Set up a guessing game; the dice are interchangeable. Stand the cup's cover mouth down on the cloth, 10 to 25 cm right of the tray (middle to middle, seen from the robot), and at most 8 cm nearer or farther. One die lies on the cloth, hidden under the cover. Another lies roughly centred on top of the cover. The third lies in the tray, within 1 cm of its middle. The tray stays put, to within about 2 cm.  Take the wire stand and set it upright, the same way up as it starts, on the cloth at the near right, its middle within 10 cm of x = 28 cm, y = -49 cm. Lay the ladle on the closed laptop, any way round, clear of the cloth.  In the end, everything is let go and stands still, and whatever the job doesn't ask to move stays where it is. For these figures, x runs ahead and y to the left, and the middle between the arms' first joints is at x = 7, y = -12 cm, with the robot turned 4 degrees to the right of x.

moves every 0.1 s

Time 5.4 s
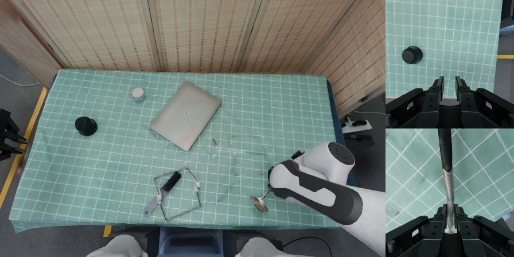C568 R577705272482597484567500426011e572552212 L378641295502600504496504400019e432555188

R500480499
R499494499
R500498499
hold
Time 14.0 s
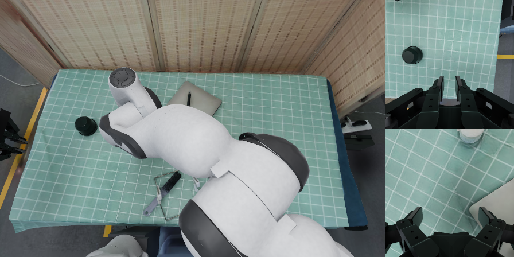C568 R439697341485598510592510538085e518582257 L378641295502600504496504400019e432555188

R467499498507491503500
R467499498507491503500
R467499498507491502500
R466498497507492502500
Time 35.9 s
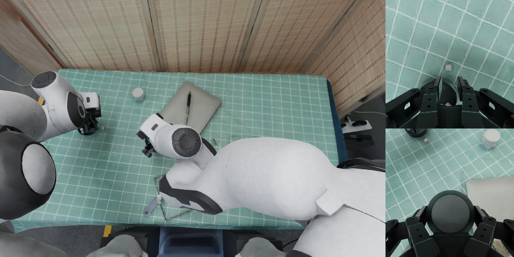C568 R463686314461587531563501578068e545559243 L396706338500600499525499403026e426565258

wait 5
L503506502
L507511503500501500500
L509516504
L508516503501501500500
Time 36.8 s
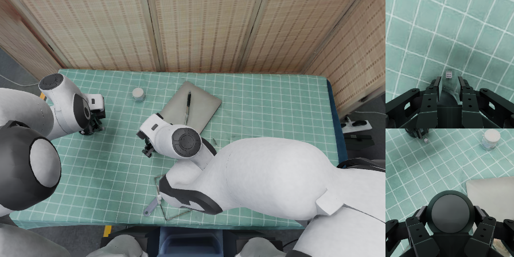C568 R463686314461587531563501578068e545559243 L398710339500600499523499403026e426567261

L504513502
L502511501
L500510501
L500509501
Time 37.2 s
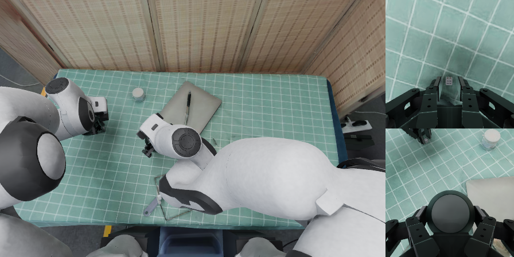C568 R463686314461587531563501578068e545559243 L399716339500600499523499403026e426570264

L500506501
hold
L501499501500500500475
L501499500500500500475
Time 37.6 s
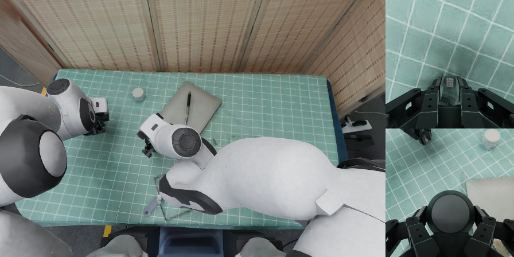C568 R463686314461587531563501578068e545559243 L399717339500600500523500403018e425570265

L501499500500500500478
L500499500500500500486
L500492500500500500490
L500484499500500500490
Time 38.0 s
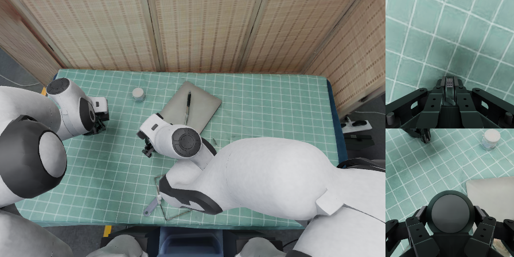C568 R463686314461587531563501578068e545559243 L399716340500600500523500403010e425570265

L500480498500500500490
L500482498
L501492498
L501498499
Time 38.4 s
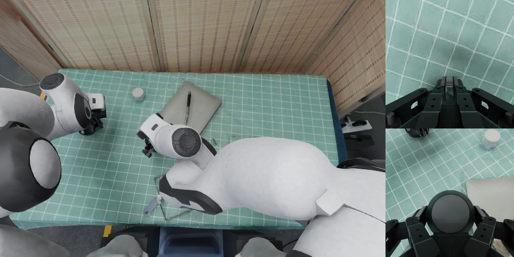C568 R463686314461587531563501578068e545559243 L399710339500600500522500403010e426567260

hold
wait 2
L509499501
L519499502
L530498503
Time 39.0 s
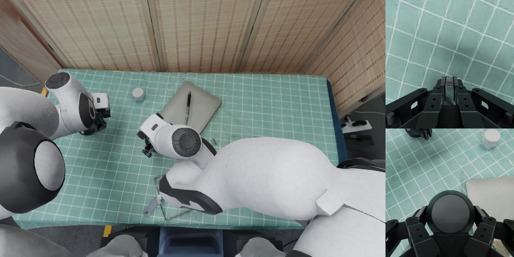C568 R463686314461587531563501578068e545559243 L405710340500600500523500403010e428567260

L533498503
L533498503
L534498503
L531498503
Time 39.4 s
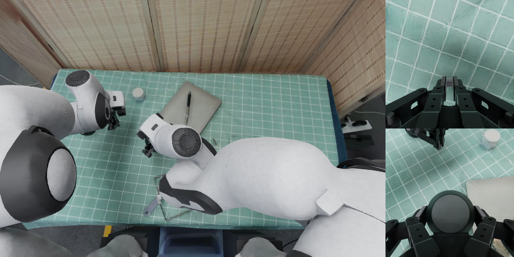C568 R463686314461587531563501578068e545559243 L419709342500600500522500403010e433566260

L526498503
L520499502
L512504501
L507509500
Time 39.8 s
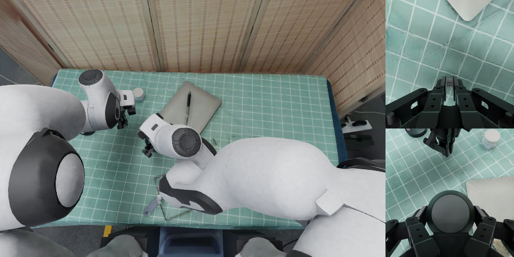C568 R463686314461587531563501578068e545559243 L426709342500600500522500403010e435566260

L503512501
L504510501
L504506502
L502505501
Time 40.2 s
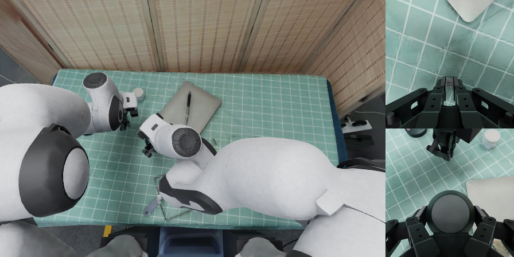C568 R463686314461587531563501578068e545559243 L428713342499600500522500403010e436568263

L501507501
L501508500
L501506501
L501502501
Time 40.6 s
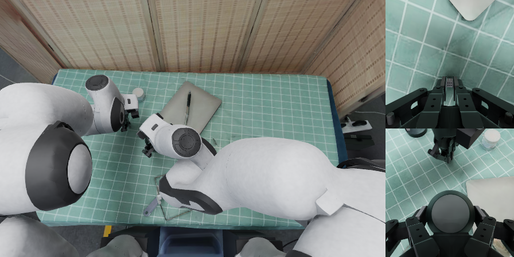C568 R463686314461587531563501578068e545559243 L428716342499600500522500403010e436569265

hold
hold
hold
L501499500500500499514
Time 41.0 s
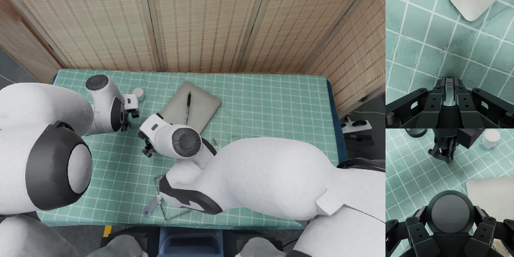C568 R463686314461587531563501578068e545559243 L428716343500600500523500403010e436569265

L500499500500500499507
L500499500500500499507
hold
R493502506 L501490500
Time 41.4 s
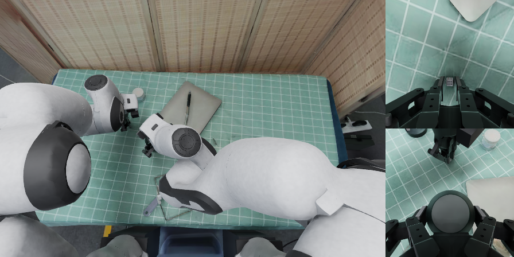C568 R463686315461587531563501578068e545560243 L428716343500600500523500403017e435569264

R486505511 L500480500
R477509518 L495470498
R474512521 L490468496
R474512523 L478478494499494501500
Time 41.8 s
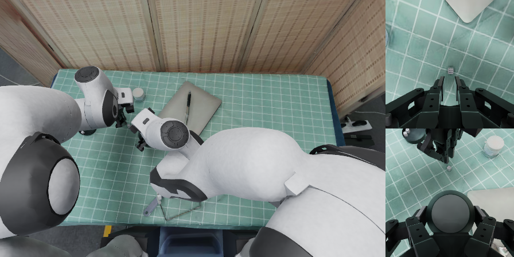C568 R454689321461587531563501578068e539564249 L425704342501600500525500403017e435564257

R474511522 L470488493499488501500
R474511521 L465498493500488501500
R474511522 L467500494500489500500
R473511522 L468499494500489500500
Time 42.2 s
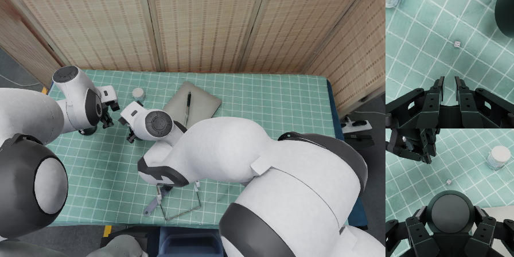C568 R443694330461587530563501578068e531572255 L411703340500600500542500409017e431563255

R474511522 L467500494500489500500
R474511522 L466500495500489500500
R474511522 L466500495500490499500
R474512522501500500490 L466500495500490499500
